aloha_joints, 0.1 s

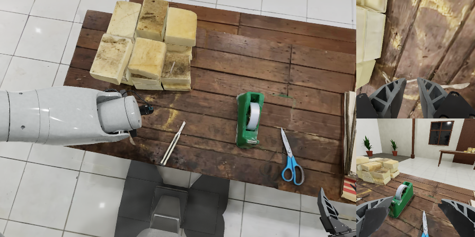R joints -130 -76 162 -126 32 26 71, 260 -396 254, 88 39 -26, 41 -91 3, 79. L joints 147 56 -121 -117 -101 45 18, 390 190 74, 25 13 -96, -87 -40 -29, 17. Camera 247 -2 763, 22 4 -98, 19 -98 0
[2.568, 0.981, -2.118, -2.037, -1.759, 0.793, 0.306, 0.22, -2.268, -1.319, 2.821, -2.192, 0.556, 0.459, 1.246, 1.00]

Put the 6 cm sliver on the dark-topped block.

[2.510, 1.035, -2.015, -1.996, -1.289, 0.725, -0.141, 0.23, -2.268, -1.319, 2.821, -2.192, 0.556, 0.459, 1.246, 1.00]
